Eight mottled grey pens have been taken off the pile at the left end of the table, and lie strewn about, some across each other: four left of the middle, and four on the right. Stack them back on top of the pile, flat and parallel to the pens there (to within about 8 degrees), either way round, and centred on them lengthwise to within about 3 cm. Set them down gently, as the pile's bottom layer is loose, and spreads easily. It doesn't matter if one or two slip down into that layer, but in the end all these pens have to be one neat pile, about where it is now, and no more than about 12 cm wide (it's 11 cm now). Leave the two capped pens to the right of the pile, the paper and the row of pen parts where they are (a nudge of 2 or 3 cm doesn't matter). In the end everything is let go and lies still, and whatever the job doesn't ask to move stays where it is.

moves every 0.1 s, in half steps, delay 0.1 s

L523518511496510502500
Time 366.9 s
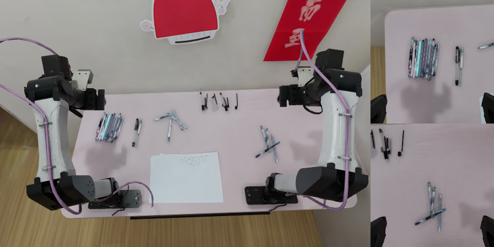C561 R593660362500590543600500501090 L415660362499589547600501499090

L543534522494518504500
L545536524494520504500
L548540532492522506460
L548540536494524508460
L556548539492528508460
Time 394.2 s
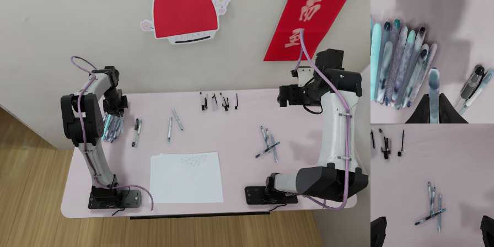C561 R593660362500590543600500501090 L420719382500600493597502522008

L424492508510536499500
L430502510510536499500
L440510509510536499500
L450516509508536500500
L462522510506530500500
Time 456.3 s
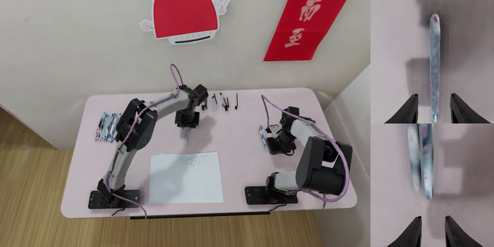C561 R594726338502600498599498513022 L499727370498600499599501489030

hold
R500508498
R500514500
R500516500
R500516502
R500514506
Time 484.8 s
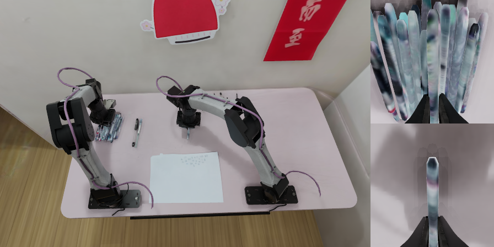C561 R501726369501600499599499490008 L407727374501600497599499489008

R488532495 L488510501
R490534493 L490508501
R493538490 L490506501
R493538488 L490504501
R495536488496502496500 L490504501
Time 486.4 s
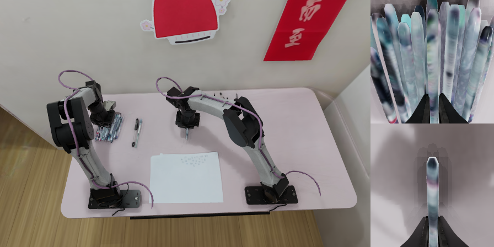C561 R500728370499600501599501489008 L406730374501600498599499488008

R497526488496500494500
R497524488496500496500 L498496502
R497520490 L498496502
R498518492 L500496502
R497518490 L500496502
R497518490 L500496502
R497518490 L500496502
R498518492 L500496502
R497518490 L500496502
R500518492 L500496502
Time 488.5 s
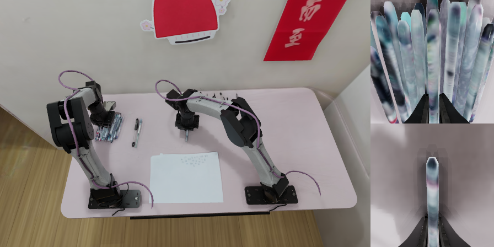C561 R499732369501600499599499489012 L406730373500600497599499487011

R500508496 L498496502
R500508496 L498496502
R500508496 L498496502
R500478496 L498472502
R500448496 L498448502
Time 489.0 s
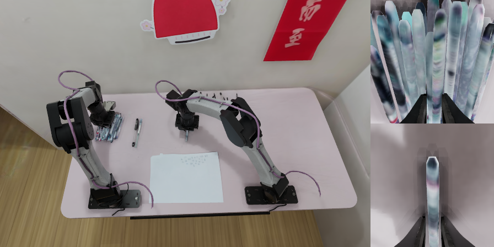C561 R499732369501600499599499489014 L406730373500600498599499488013

R508422496 L516426501
R516402497 L534412500
R534408494500500500540 L562430493496500500517
R548412494500500502540 L583452488494498498517
R552422495502500502521 L589472483492496498509
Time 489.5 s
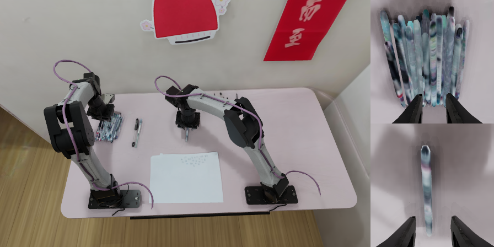C561 R501723368502600498599498489043 L410717375499600502599501486026

R562438495 L587482483492494498500
R566450495 L585484488494492500500
R562456493 L584484490496492500500
R564458495 L586486492498492500500
R562456497 L586486494498490500500
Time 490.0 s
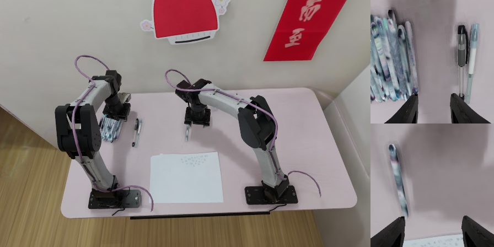C561 R512716367503600497599497487054 L428714373499600499599501484030

R560458497504496504500 L584486496500490500500
R560458499504496504500 L586488498500490500500
R560460499504494504500 L586490498498490500500
R556464501504494504500 L584494498498492500500
R558466499504494504500 L584500496496492500500
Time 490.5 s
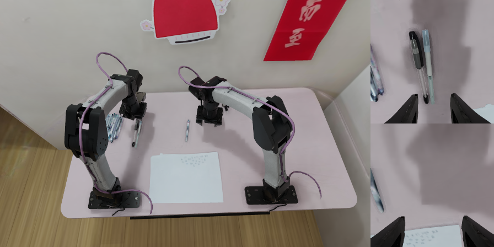C561 R524711365503600496599497487054 L446711373499600501599501485030

R560466497504496504500 L586510492494490500500
R558466497504496504500 L584516492492490502500
R558466499506496504500 L586520492492490502500
R558468497506494504500 L586520494492492502500
R558470495504494502500 L582520494492492502500
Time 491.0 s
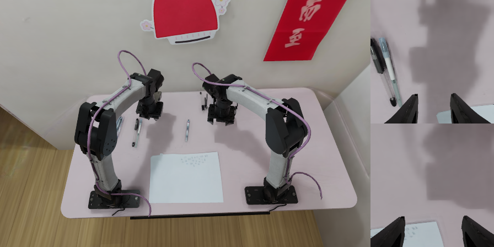C561 R535708365502600496599497487054 L463710373500600502599500485030

R560470497504494502500 L584522494492492502500
R562472497504494502500 L586524492492492504500
R564474493 L582526490492492504500
R564472491 L582532490492492504500
R566472491502494502500 L579536488492492504500
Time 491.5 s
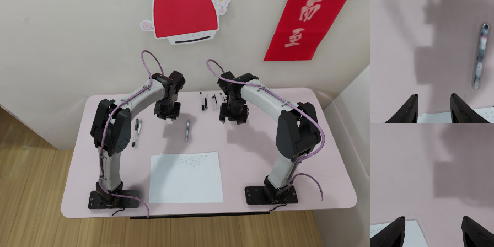C561 R547705364501600497599498487054 L481712373501600502599500486030

R562474489 L574536490492492504500
R565474487 L567542488492494506500
R561476487502494500500 L556544489492494506500
R557478485502494500500 L546546490492494506500
R549478487502494500500 L532550490492494506500
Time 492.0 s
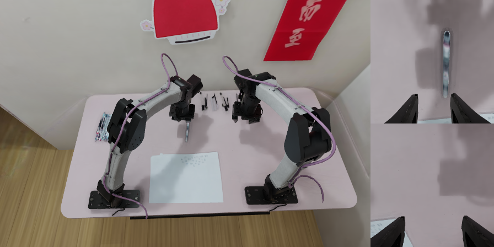C561 R559703364501600497599499486054 L496716372501600502599499487030

R541480488500492500500 L522548493492494506500
R534482490500494500500 L516546495494496504500
R527484489 L516540497
R523484489 L514538497
R523484489 L512540495
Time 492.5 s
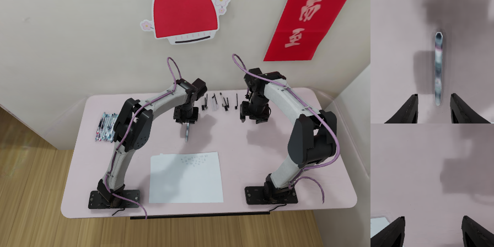C561 R566701363501600497599499487054 L499721372500600501599500489030

R523484489 L510546493496498504500
R517486489 L505546490494498504500
R515486489 L503546488492500506500
R515486489 L501546488492500506500
R516486491 L501542488492500506500
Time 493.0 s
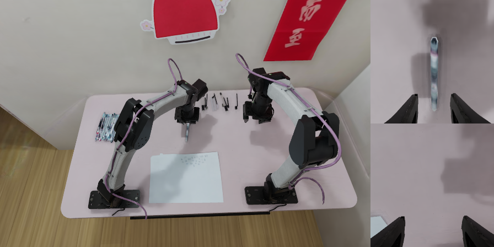C561 R568701363500600497599499488054 L500722373501600502599500489030

R512486491 L501540488494500506500
R508486492 L501538488494500506500
R508486492 L499536486492500506500
R508486492 L499534488492500506500
R508486492 L499534488492500506500
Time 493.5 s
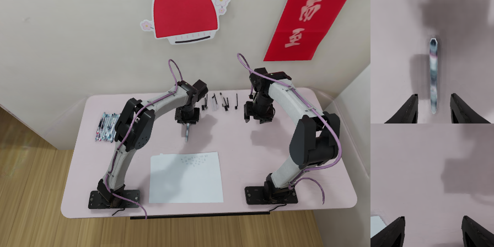C561 R569701363500600497599499488054 L500723373501600502599499489030

R508486492 L499534488492500506500
R508488492 L499534488492500506500
R506490492 L499534488492500506500
R504494494 L499528488494500504500
R502498496 L502516492
L502502496
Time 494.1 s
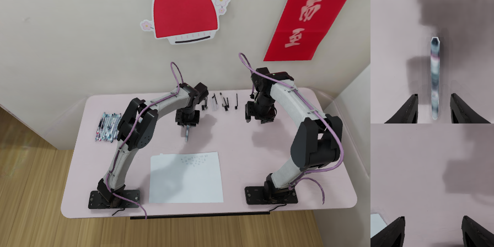C561 R570699362500600498599500489054 L500727372498600499599502489030

hold
hold
L500516498
L500530498
L500536498
L502534500500502500500
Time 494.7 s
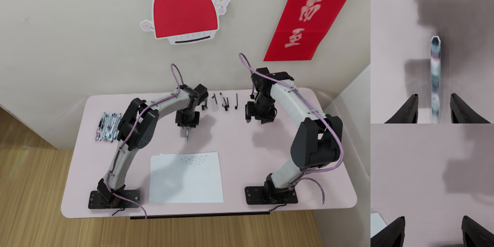C561 R570699362500600497599499489054 L499729371498600499599502489030

L504530502
L502528502
L502526500500502500487
L502524500500502500487
L500518500500502500483
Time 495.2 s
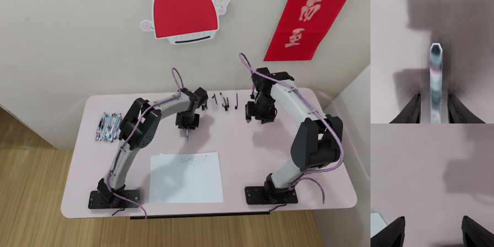C561 R570699362500600497599499489054 L500734371498600499599502489021

L498516500500502500489
L494516498
L492516498
L492516496
L492516496
L492488496
L492460496
L478432499
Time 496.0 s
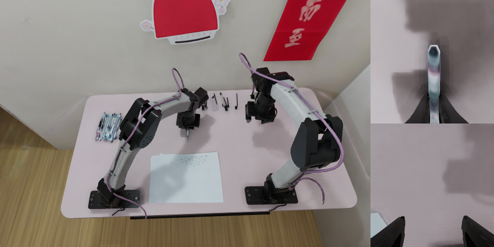C561 R570699362500600497599499489054 L500734371499600499599501489008

L464408502
L440406505
L423406512
L411420513
L402444505
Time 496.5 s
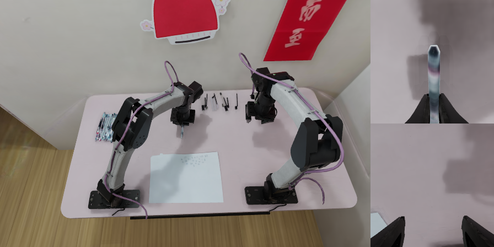C561 R570699362500600497599499489054 L493724372499600498599501489008

L404458501
L406464501
L436464503504506500500
L438464505504506498500
L430466506506506498500
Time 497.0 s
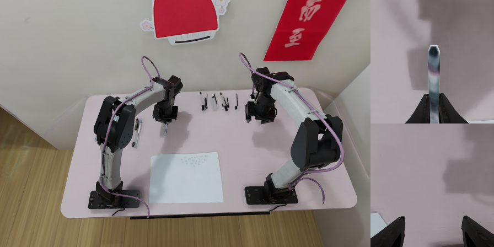C561 R570699362500600497599499489054 L475720373498600496600502491008

L414468502504506498500
L402466509506504498500
L407464513508506498500
L410468511508508498500
L440472507508508498500
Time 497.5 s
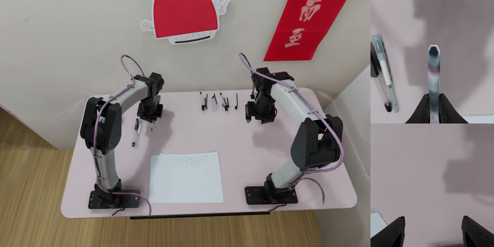C561 R570699362500600497599499489054 L459718373498600495600502492007

L438476507508508498500
L432476508508508498500
L416476508508508500500
L434476509508506500500
L436478509508508500500
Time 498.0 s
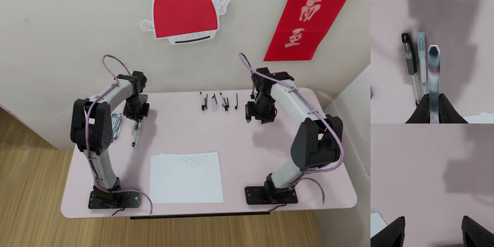C561 R570699362500600497599499489054 L444717374499600494600501492007

L430480508508508500500
L416480506508508500500
L432478506508506500500
L434480507510506499500
L432482508510508499500
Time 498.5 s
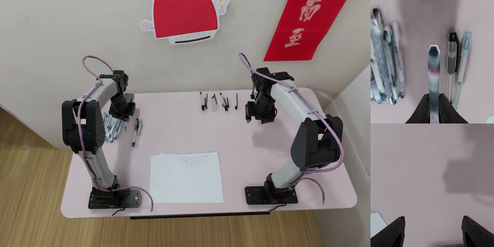C561 R570699362500600497599499489054 L430717375499600494600500492007

L418486508508508500500
L434484507508506500500
L434490509508508502500
L433494512508508502500
L429498514508508502500
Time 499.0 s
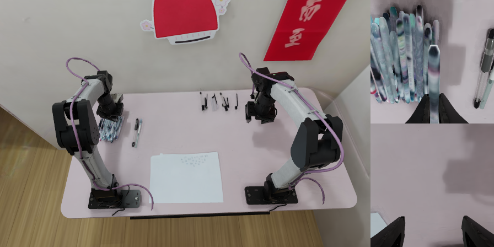C561 R570699362500600497599499489054 L417717375500600495600500491007

L425508512506506500500
L435516515504506500500
L447518517506508502500
L461516518506508502500
L469514518508506502500
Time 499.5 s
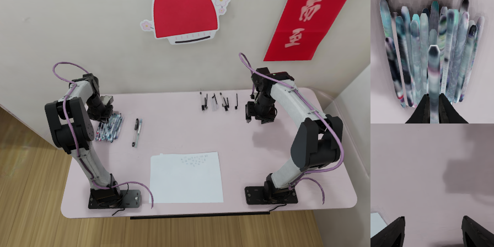C561 R570699362500600497599499489054 L405721375500600495600499491007

L477516515506506502500
L481516511504504502500
L486516507
L488516503
L490518501
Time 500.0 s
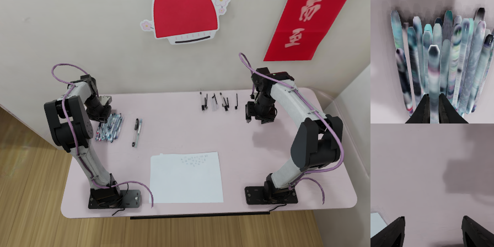C561 R570699362500600497599499489054 L403724377500600497599500489007

L490514499
L492512500
L492510500
L492510498
L492508496
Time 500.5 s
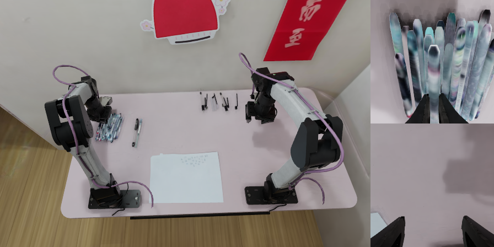C561 R570699362500600497599499489054 L402726377500600498599500489007

L492506496
L492504498
L492504498
L494504498
L496502498
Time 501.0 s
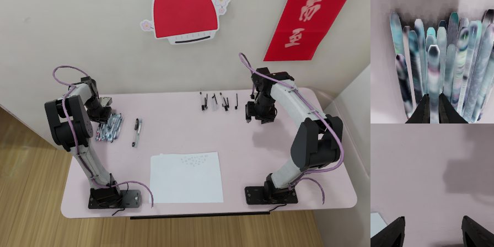C561 R570699362500600497599499489054 L402727377500600498599500489007

L496502498
L496502498
L498500498
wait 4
L498506498
L498512498
L496512500
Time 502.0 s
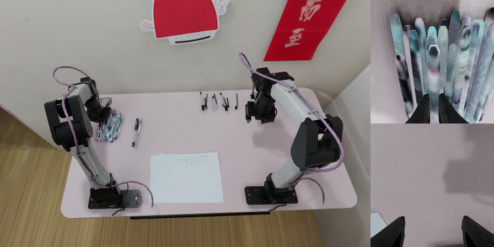C561 R570699362500600497599499489054 L402728377500600498599500489007

L498512502
L498508502
L500504502
hold
hold
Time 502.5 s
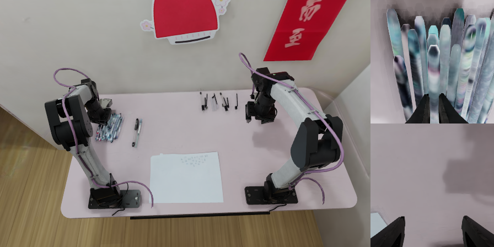C561 R570699362500600497599499489054 L401729377500600498599500489007

hold
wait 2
L500502502502500500507
L500502500500500500507
L500500500500500500505
hold
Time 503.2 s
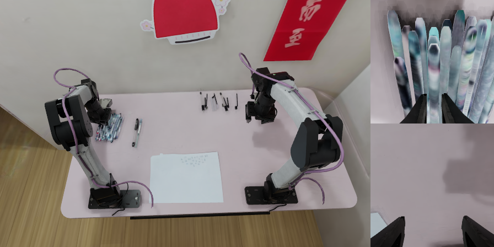C561 R570699362500600497599499489054 L401730377500600498599500489013

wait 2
L500476500
L500452500
L502426502
L504404506
L512394505504500502540
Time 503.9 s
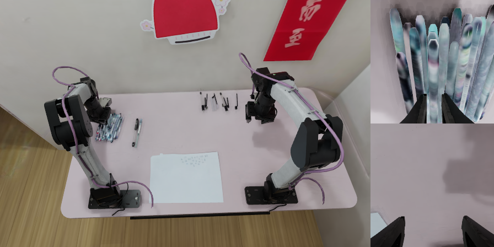C561 R570699362500600497599499489054 L401726377500600496599499489013

L520388503504500502540
L522398501502498500521
L528410499
L526428495
L522438491
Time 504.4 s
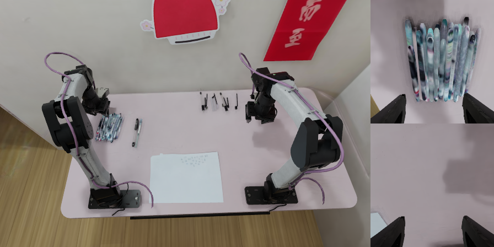C561 R570699362500600497599499489054 L403712380500600497599500488053

L518444493
L514448497
L512454499506498502500
L510460499506498502500
L508464502508498502500
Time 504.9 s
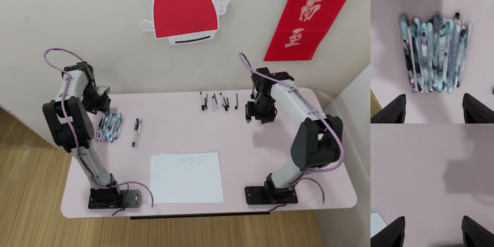C561 R570699362500600497599499489054 L405709379501600495599499489053

L506464502508498502500
L506464504508500502500
L506464502508500502500
L506464504508498502500
L506464504508500502500
L506464504508500502500
L506464504508500502500
L506464504508500502500
L506464504508500502500
L506468504508498502500
L504478502
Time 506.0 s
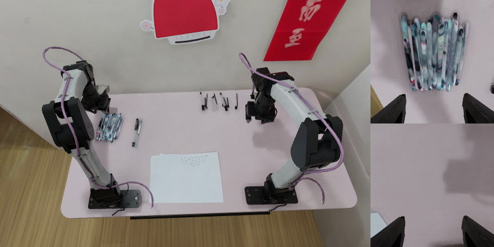C561 R570699362500600497599499489054 L405706379500600497599500488053

L502492500
hold
hold
hold
hold
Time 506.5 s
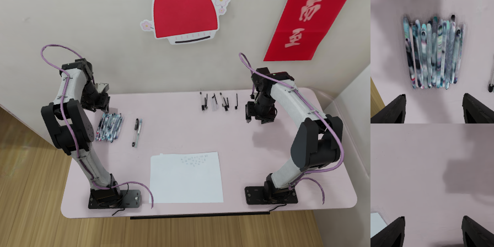C561 R570699362500600497599499489054 L405704379500600498599500489053

hold
hold
hold
hold
hold
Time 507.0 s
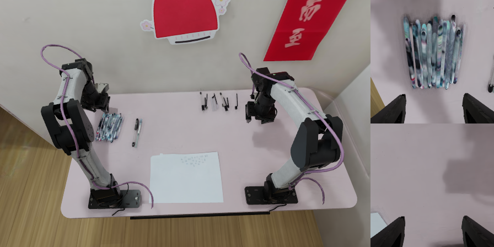C561 R570699362500600497599499489054 L405704379500600498599500489053

hold
hold
hold
hold
hold
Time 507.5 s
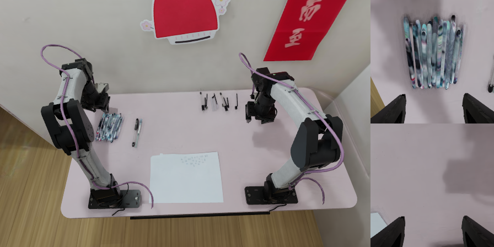C561 R570699362500600497599499489054 L405704379500600498599500489053

hold
hold
hold
hold
hold
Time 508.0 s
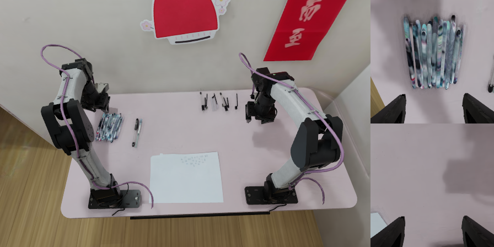C561 R570699362500600497599499489054 L405704379500600498599500489053

done
